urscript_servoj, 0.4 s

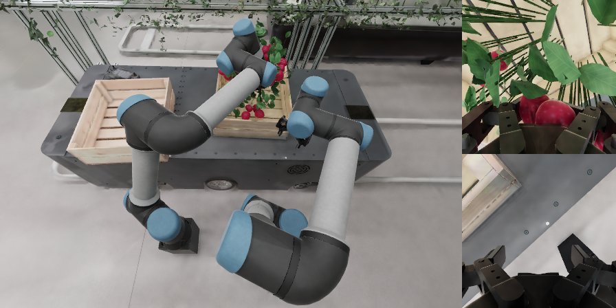R joints -205 -116 116 -89 -90 19, 331 -254 142, 0 1 -100, -69 -72 0, 85. L joints -218 -65 65 -108 -109 -100, 615 -167 198, 3 -44 -90, 85 -46 25, 19. Camera -151 9 832, 51 -2 -86, 0 -100 2
servoj([-3.5790, -2.0287, 2.0193, -1.5550, -1.5640, 0.3278]) # right
rq_move(0) # right
servoj([-3.8056, -1.1309, 1.1258, -1.8830, -1.9065, -1.7494]) # left
rq_move(198) # left

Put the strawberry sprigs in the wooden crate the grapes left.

servoj([-3.8052, -1.1257, 1.0155, -1.7777, -1.9066, -1.7489]) # left
rq_move(255) # left
